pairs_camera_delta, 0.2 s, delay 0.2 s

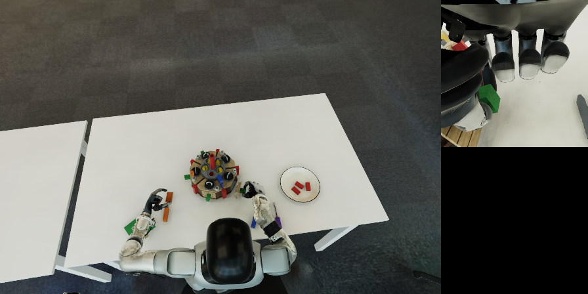R 107 204 1164, -57 35 75, -27 78 -57, 15, tips -10 -82 133, -12 -111 132, 2 -82 86, 16 -84 82, 28 -86 76. L -230 219 1093, 91 -30 28, -41 -73 55, 52, tips 13 65 139, 10 131 135, 17 82 84, 30 83 78, 44 87 71. Camera 1121, -2 -56 -83

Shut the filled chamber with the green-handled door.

R: position x=+3 y=-19 z=+4 rotation rx=+2.3 ry=+2.2 rz=+3.1 grip=-15 index index_x=+0 index_y=+1 index_z=+0 middle middle_x=+0 middle_y=+0 middle_z=+0 ring ring_x=+0 ring_y=+0 ring_z=+0 | L: position x=+0 y=+0 z=+0 grip=+2 thumb thumb_x=+0 thumb_y=+0 thumb_z=+0 index index_x=+0 index_y=+0 index_z=+0 ring ring_x=+0 ring_y=+0 ring_z=+0
